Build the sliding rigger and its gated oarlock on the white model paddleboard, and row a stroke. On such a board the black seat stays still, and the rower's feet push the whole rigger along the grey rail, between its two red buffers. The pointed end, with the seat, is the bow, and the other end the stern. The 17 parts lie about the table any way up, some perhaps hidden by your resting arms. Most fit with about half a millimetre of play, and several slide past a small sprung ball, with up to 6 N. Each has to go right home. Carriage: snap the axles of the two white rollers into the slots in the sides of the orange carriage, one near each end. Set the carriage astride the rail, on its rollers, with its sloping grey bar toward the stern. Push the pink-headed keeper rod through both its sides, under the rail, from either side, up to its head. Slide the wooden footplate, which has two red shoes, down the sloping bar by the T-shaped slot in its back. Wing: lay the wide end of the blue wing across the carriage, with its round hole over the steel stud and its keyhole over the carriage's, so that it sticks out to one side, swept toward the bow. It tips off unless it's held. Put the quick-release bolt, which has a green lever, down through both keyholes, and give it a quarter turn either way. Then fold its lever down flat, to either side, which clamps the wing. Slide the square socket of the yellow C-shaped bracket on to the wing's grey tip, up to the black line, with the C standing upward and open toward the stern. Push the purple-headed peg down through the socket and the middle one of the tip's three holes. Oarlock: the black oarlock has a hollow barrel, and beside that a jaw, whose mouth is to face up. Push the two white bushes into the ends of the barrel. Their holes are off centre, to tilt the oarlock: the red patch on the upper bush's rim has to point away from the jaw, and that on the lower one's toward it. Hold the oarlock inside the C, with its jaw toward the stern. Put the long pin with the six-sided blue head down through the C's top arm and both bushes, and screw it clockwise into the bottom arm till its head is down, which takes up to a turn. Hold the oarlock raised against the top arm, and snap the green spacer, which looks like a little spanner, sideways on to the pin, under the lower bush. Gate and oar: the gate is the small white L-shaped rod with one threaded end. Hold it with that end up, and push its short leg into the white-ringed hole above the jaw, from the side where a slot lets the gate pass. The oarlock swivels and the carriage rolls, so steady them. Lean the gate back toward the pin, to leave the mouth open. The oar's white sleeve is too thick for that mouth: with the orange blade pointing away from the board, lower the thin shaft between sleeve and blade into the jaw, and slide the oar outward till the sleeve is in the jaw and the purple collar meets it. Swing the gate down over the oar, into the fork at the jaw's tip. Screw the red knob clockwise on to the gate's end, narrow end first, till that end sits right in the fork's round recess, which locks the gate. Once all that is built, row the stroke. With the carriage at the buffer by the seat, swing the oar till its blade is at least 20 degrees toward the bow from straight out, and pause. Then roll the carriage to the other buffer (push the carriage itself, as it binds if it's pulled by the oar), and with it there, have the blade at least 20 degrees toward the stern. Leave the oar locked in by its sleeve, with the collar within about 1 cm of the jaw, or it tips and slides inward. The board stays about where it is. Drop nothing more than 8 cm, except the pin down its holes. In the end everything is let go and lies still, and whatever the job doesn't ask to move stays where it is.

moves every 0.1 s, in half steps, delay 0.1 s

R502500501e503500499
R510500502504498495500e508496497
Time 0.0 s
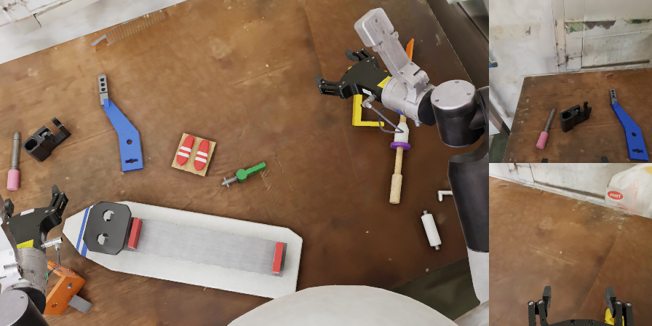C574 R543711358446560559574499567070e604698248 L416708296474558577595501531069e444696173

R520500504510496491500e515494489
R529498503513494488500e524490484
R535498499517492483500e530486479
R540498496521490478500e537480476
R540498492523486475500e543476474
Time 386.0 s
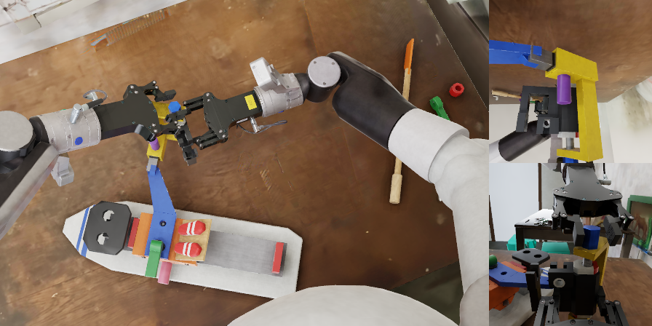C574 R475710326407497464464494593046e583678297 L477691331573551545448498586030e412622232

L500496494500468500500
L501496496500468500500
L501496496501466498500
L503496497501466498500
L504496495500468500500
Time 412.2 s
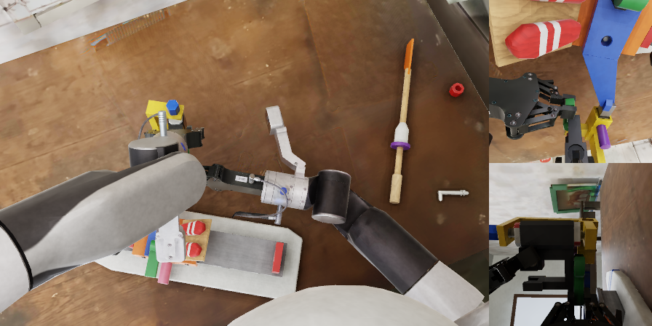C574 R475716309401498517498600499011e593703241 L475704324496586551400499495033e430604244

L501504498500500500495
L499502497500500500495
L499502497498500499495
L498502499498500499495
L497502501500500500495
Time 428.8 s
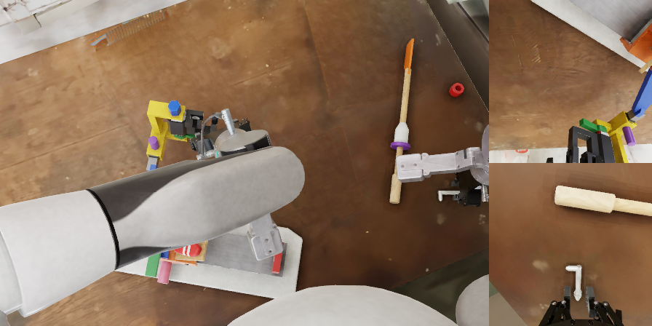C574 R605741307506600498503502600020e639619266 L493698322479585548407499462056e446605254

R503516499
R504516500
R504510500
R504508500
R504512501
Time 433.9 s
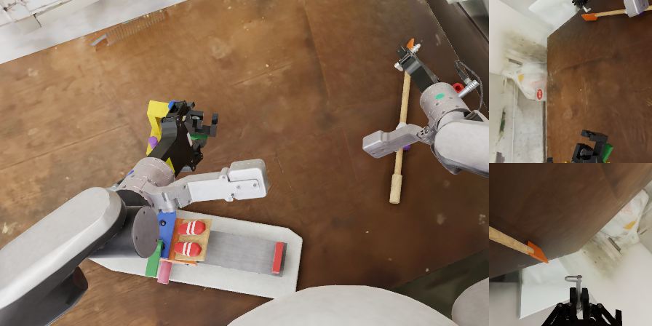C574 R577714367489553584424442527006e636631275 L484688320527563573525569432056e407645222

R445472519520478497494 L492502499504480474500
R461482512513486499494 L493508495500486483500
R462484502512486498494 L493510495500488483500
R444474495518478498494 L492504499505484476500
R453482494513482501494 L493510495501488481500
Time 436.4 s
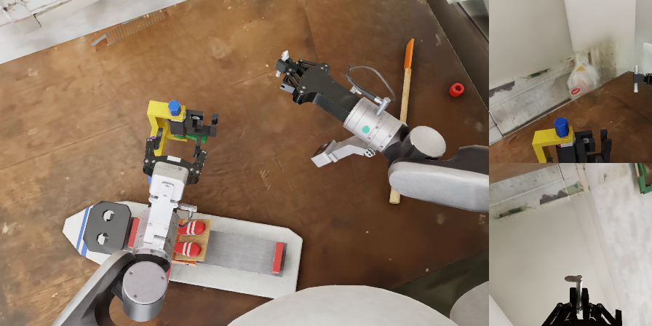C574 R515692348418499557446467423006e631652280 L477700320510529595598515485056e420683196

R470504467512482498494 L496520499501492487500
R470502467513484501494 L498512499
R460500454517478500494 L496504499
R468500466511482500494
R468500468513482499494
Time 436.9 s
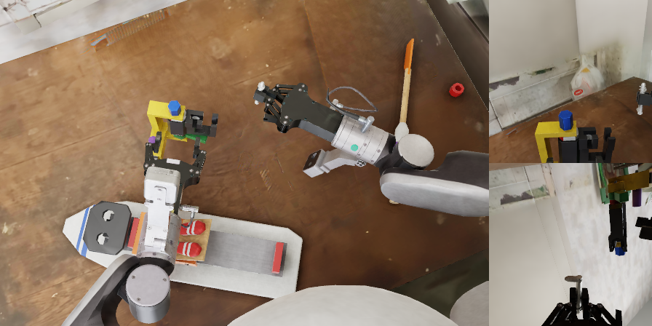C574 R506693336409494540462477410006e628657281 L476702320508528596599510489056e422685195

R459502456518478498494
R468500468511484500494
R472498472511486500494e491524496
R471500469513484499494e489524496
R476502473509486499494
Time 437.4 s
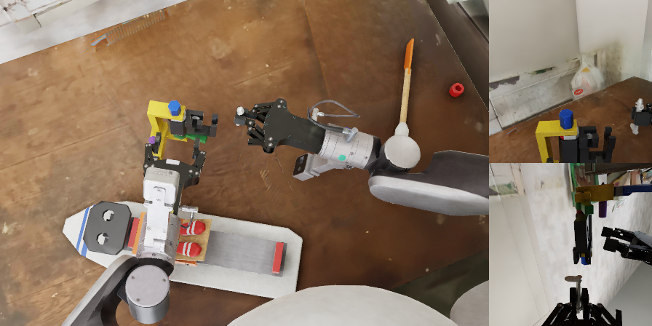C574 R498694325403491522478490403006e626661281 L476703320508528596599509489056e422685194

R479500481506490500494
R488498493504496500494
R490498494504496500494
R488498491504494500494
R488498493504494500494
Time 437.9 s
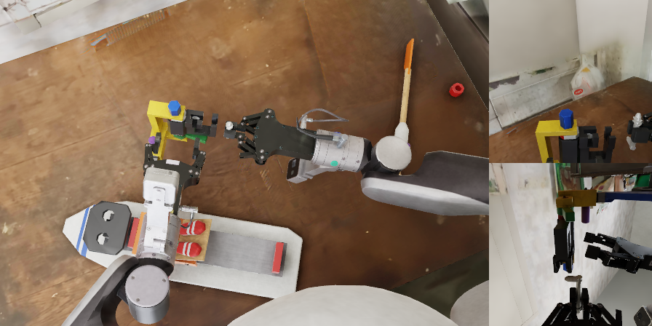C574 R494694320402491515486495401006e624664281 L476703320508528596599509489056e422685194

R491498496504496500494
R491498494504496501494
R490498494504496501494
R491498494504496500494
R493496497
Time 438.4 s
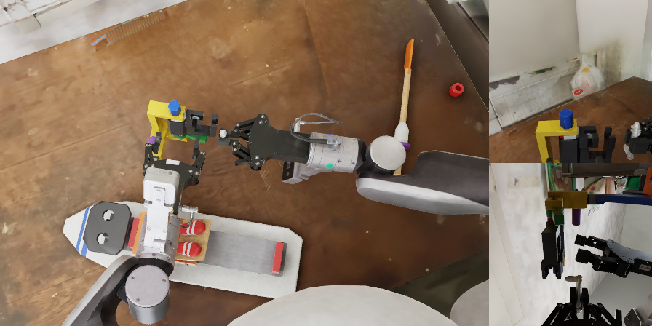C574 R492695318401491511490497401006e623665282 L476703320508528596599509489056e422685194

R497498503
R499496504
R498496506
R498496506
R499496504
R499496504
R499496504
R499498504
R499498504
R500496506
R500496506
R500496506
R500496506
R500496506
R499498504
hold
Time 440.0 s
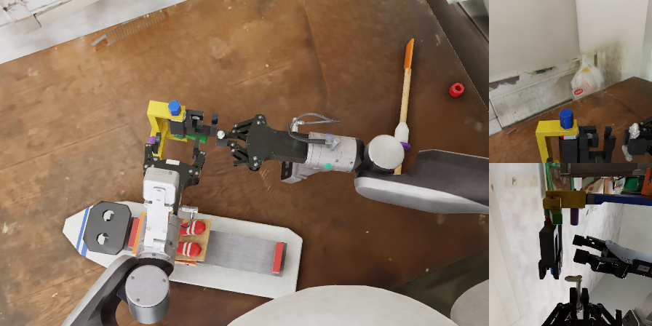C574 R491694318401491510490498400006e622666282 L476703320508528596599509489056e422685195

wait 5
R493500502 L501506509
R484500502 L502512518
R475498503 L505514526
R471496503501498503494 L504512527
R480496501 L503506519
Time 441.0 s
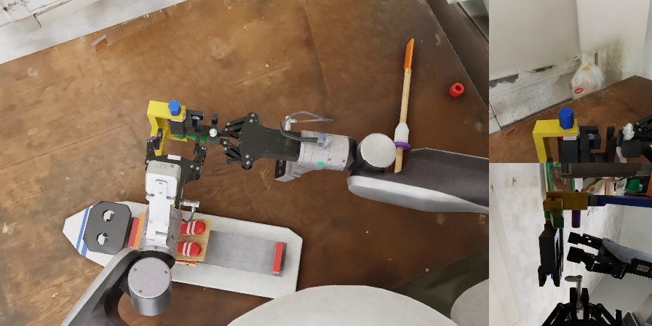C574 R488694319401491510490499400006e620668283 L476706323508528596599509489056e423686197

R484500498 L502500516
R484502498 L504500517
R483500500 L502500516
R489500500 L503500510
R491500501 L503500510
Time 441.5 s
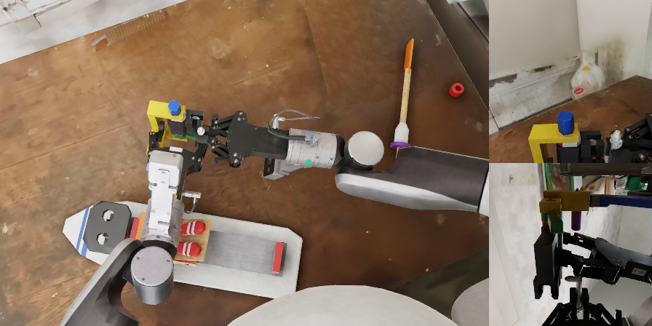C574 R483694319401490509491499400006e617671284 L476707327508528596599509489056e425687200

R489500500 L504500512
R487500499 L501498513
R489500500 L501496509502498501460
R491500501 L502496505502498501460
R494502500 L501498503502500501460
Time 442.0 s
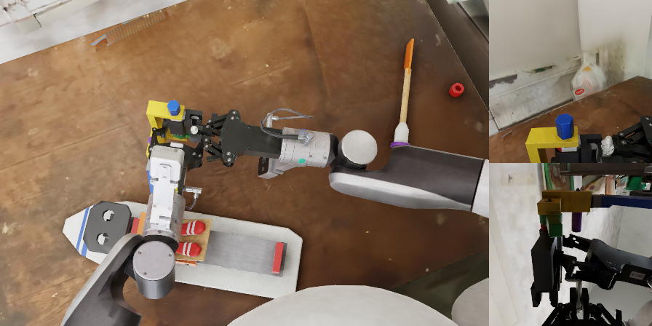C574 R481694319401490509491499400006e615672285 L476707328507528596599509490045e426687201

L502498501500500500460
L502498501500500500460
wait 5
R501500503
R500502504
R500502504
R499500504501500498494
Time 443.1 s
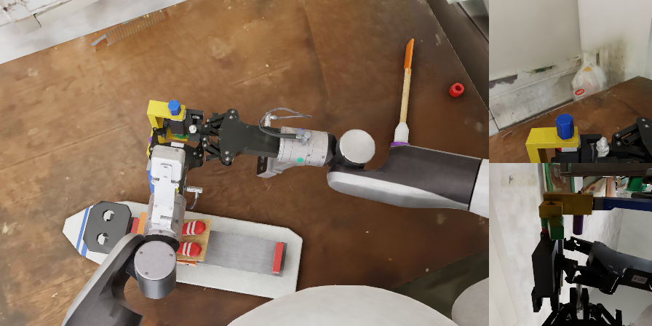C574 R480694320401490509491499400006e615673285 L477707329507528596599509490046e426687201

R500498506
R501498509
R502498512
R502498512
R502498512
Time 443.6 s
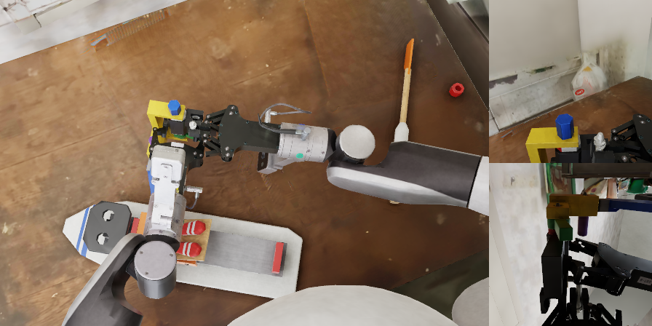C574 R480694322401491509491499400006e614673285 L477707329507528596599509490046e426687201

R502500512
R501500509
R502500507
R502500507
R502500507
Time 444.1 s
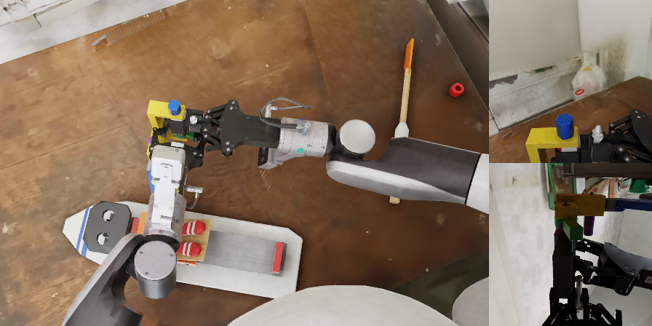C574 R481694324401491509491499400006e614673286 L477707329507528596599509490046e426687201

R502500507
R502500507
R502500507
R502500507
R502500507
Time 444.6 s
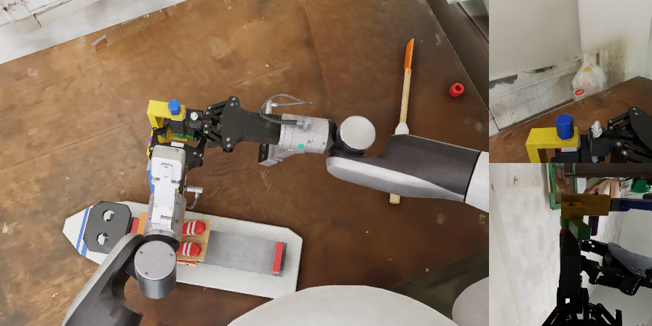C574 R481694326401491509491499400006e613673286 L477707329507528596599509490046e426687201

R502500507
R502500507
R502502507
R502502507
R502502507
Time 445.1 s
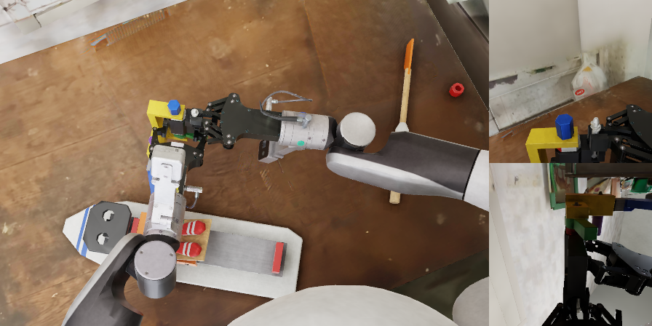C574 R481694327401491509491500400006e613673286 L477707329507528596599509490046e426687201

R502502507
R502502507
R500502504
hold
hold
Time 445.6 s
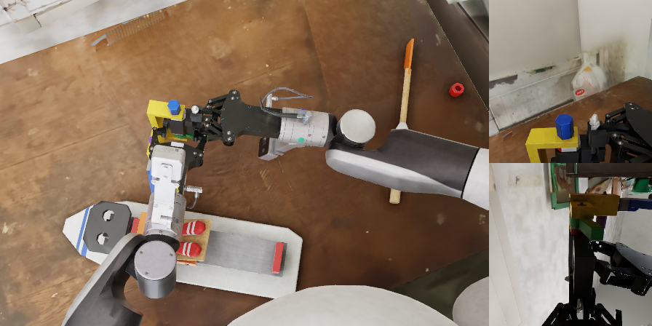C574 R481694328401491509491500400006e613672287 L477707329507528596599509490046e426687201

hold
R500502500496500488494
R497502501497500475494
R496502499498498471494
R496502499498498471494
R496502500498498471494
R496502500497498471494
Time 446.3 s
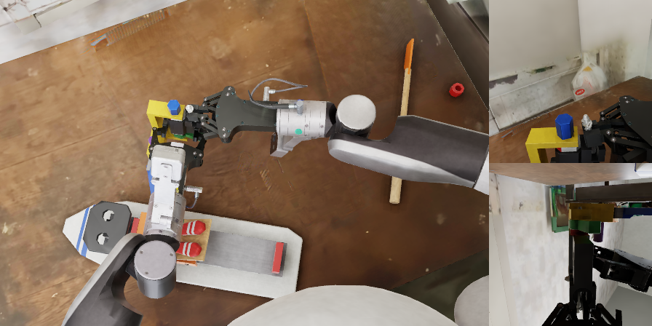C574 R479695328402515508492498400006e615667289 L477707329507528596599509490046e426687201

R500502500498500482494
hold
hold
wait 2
R500502500500500500514
R500502500500500500514
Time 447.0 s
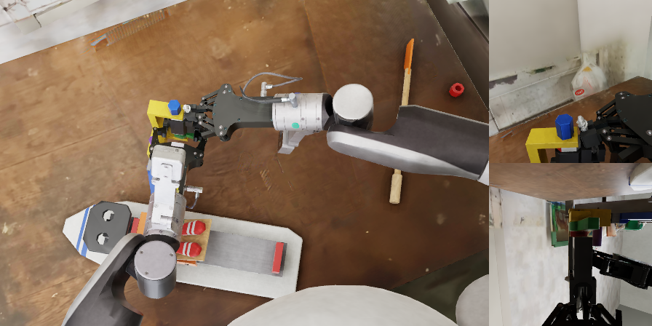C574 R479695328403523508492498400007e615664291 L477707329507528596599509490046e426687201

R500500500500500500511
hold
hold
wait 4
R513498499
R527494498
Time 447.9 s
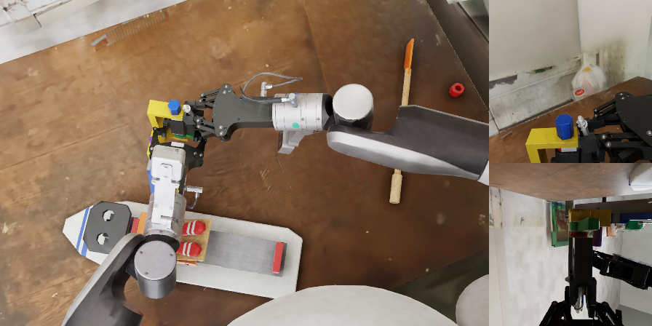C574 R480695329403523508491498400019e616663290 L477707329507528596599509490046e426687201

R539490494
R543484493
R548490498496504499500
R551496501495508496500
R555508507488516491506 L500500500500500500514
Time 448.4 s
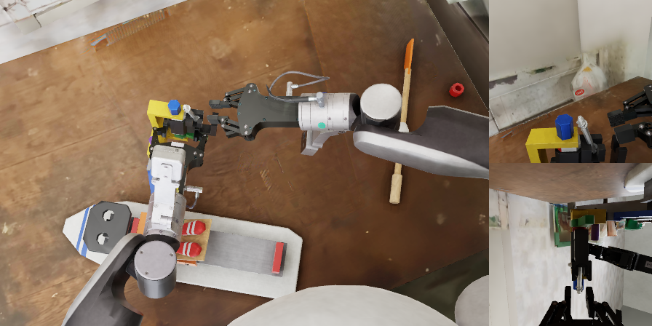C574 R492694328404525511488496401019e624655287 L477707329507528596599509490046e426687201

R559518513484522487506
R561522513481524484500 L500502500500500500505
R562522516481524484500 L501506498
R561522515481524484500 L501506498
R562524518481526484500 L501506498
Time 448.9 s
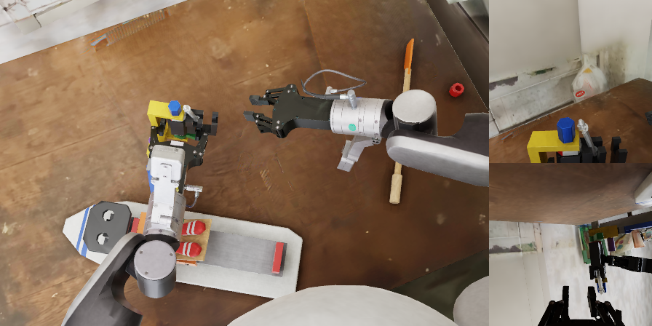C574 R507700333412541524466483407024e631645282 L477706329507527596599509490053e426687201

R560522517480526486500 L500506494
R561522515480524486500 L500504489
R560520517481524484500 L500502485
R559520519481526484500 L499502480
R557518518482526486500 L499498476
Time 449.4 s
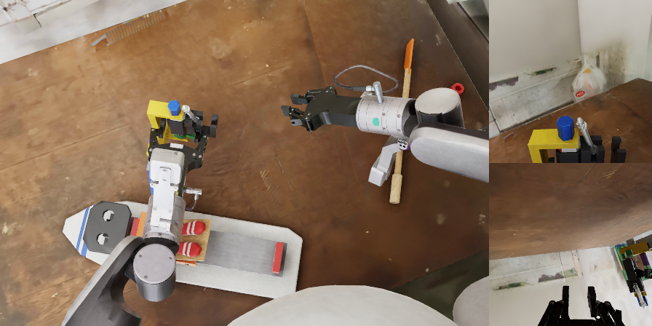C574 R525708338429562535439473426024e635636278 L477705327507527596599509490052e425687200

R557518518482526486500 L499496476
R557520520482526484500 L498488473
R558518523482524484500 L497482469
R560518524482526486500 L498484471
R561518526482528484500 L499490476
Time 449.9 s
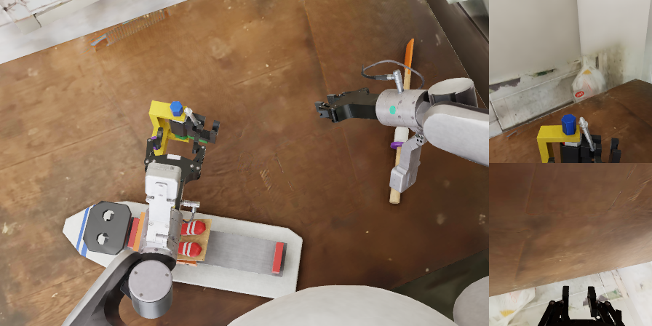C574 R540715342447577536421471446024e636633277 L476701321507526596599509490052e423685196

R559520525481526484500 L498500484
R554518526482526486500 L498504493
R554518526482526486500 L500508496
R555520524482526486500 L499508497
R552520525482526486500 L499508497
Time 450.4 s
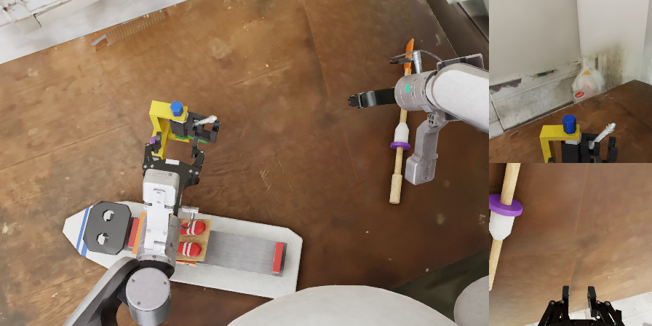C574 R558722346469590530407478472024e635636278 L476700319507527596599509490052e422685194

R553522523482526486500 L500508496
R552520525482528486500 L500508496
R551520522482526486500e483548515 L499508497
R525510518490516494500e488538508 L499508497
R520518508491514496500 L499508497
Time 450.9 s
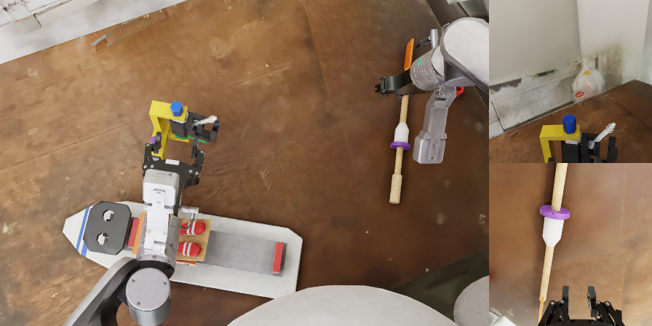C574 R573727352489598519401489499024e631644282 L476700319507527596599509490052e422685194

R529516509490514494500 L499508497
R525512512490514494500 L499508497
R518508509493512495500 L499506497
R504504506496506499500 L501504498
R506504507496506499500
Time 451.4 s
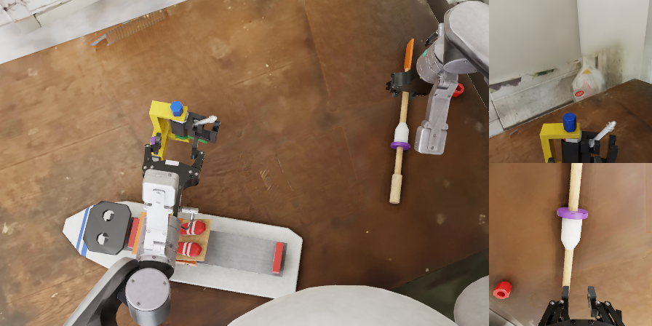C574 R580731353497599511400496509024e628649284 L476700319507527596599509490052e422685194

R508504507496508499500
R508504507496506499500
R506504507496506499500
R505504504496506499500
R505504504498506499500e494492509
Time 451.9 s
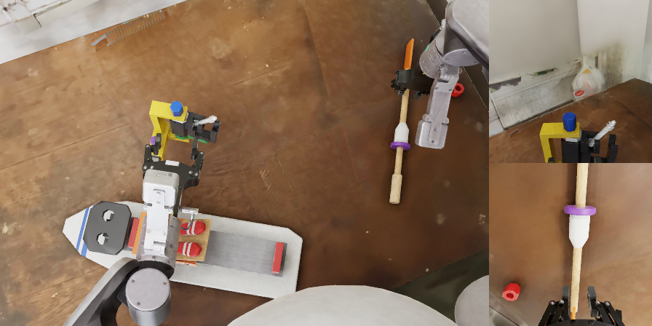C574 R583732354500600507401499514024e627650286 L476700319507527596599509490052e422685194

R504504506498506499500e496488509
R503498508
R498496506
R497498503
R497498503
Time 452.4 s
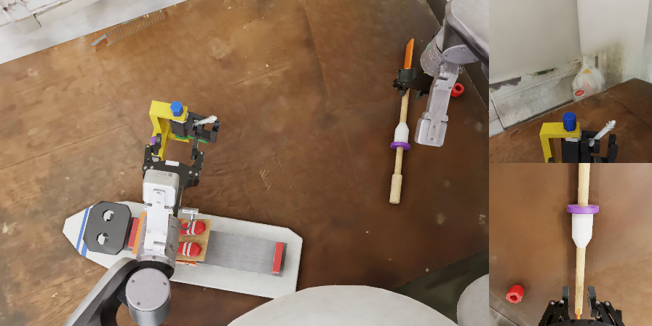C574 R584733354501600506401500516024e626650287 L476700319507527596599509490052e422685194

hold
hold
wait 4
R499510502 L513496499497496501460
R499518502 L528490500495492502460
R498528499 L549480502494490500461
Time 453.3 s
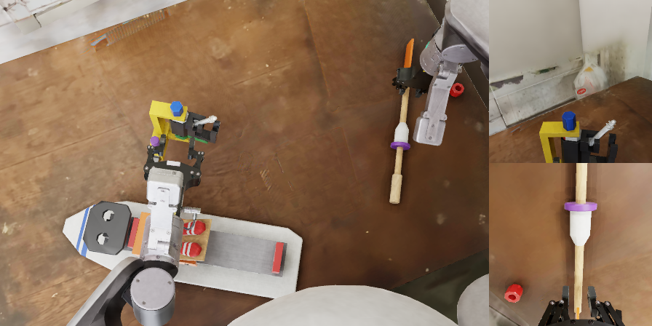C574 R584733355501600507401500517024e626650287 L477700319504529596599510492030e424686196

R499534497 L555476502494488500480
R499532497 L559476502494488498495
R499528497 L559476502494486498500
R499522497 L557480503494486500500
R501520496e496496505 L554482504492488499500
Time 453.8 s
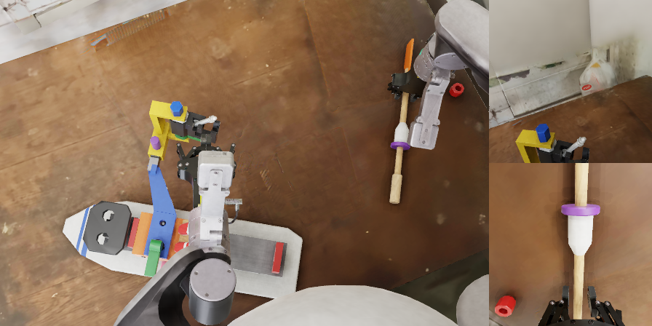C574 R583740356501600507401499517024e624652288 L491695319490536593599512506000e442695206

R501514498498500499489e498492506 L539490511494492498500
R503504503500500500489 L525496518498494499500
R499500502502500501479 L506506524e533506509
R503502499500498500485 L500508528e519504505
R501502498500498500490 L493512523
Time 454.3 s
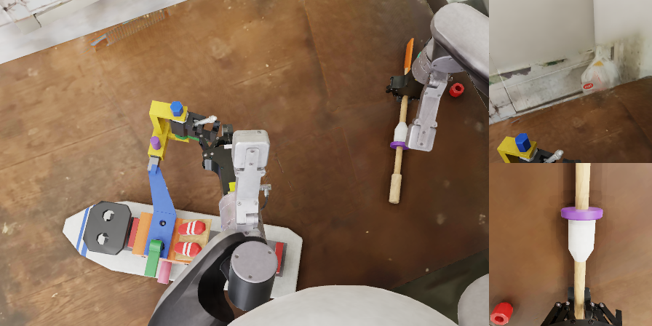C574 R583742355500600506401499517011e624652289 L496694323486538591599512510000e454698212

R503502499500500500490 L494508521
R501502498500500500490 L487498516
L480494512
L477488508
L480484507
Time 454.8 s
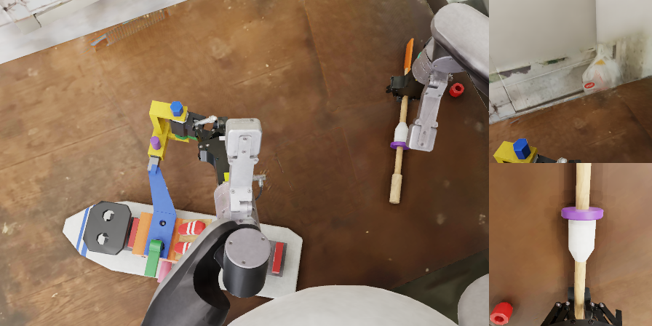C574 R583742355500600507401499516011e624652289 L494695326486539591599512511000e453698213

L479482509
L479482509
L477484508
L477486508
L478490506
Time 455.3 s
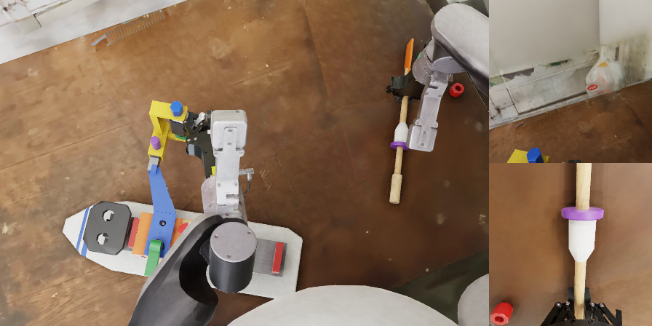C574 R584742355500600507401499516011e624652289 L490692328486539591599512511000e451697214

Re498490506 L481490505
Re498490506 L483492506
L483494506
L485496505
L488498504
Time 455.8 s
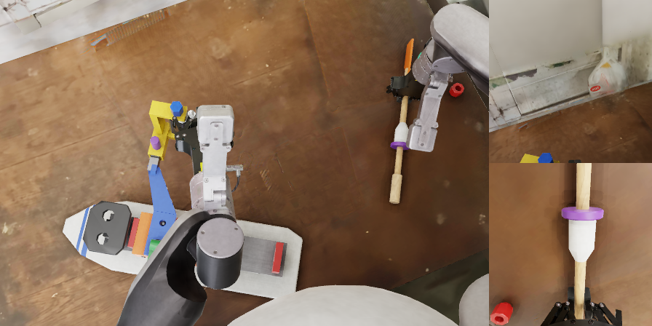C574 R584742355500600507401499516011e624651289 L486691329486539591599512511000e449696214

L492496503
L495496502
L497496503
L497496503
L499496502
L504498500
L509498499
L510498497
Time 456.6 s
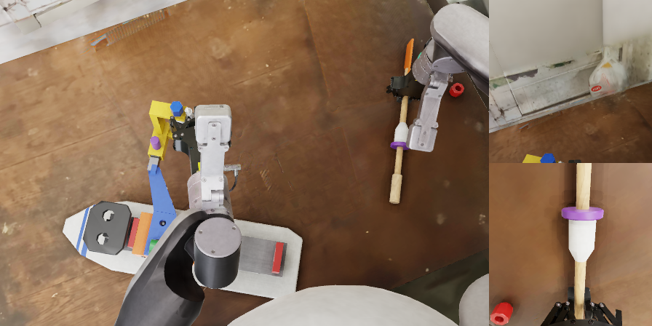C574 R584742355500600507401499516011e624651289 L486691329485539591599512511000e449696214

L511498494
L513496490
L511490483
L509486478
L506490485
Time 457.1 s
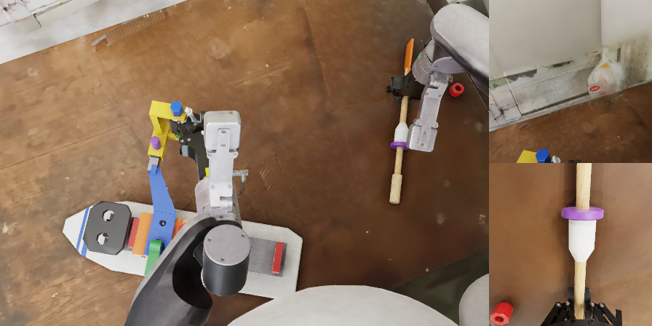C574 R584742355500600507401499516011e624651289 L488689325485538591599512511000e451697213

L505492487
L503490486
L505490487
Re498490506 L504492489
Re498490506 L504494489
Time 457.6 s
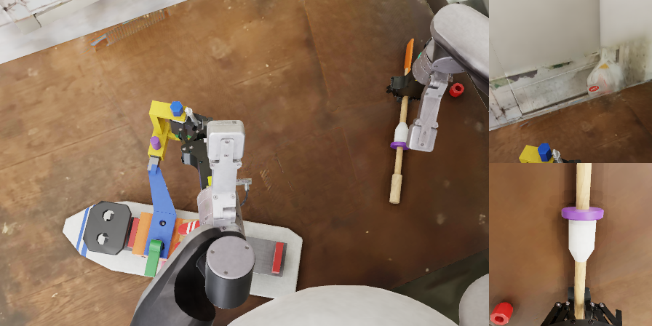C574 R584742355500600507401499516011e624650289 L489687322485538591599512511000e452698211

L503494488
L502492490
L501494492
L501496496
hold
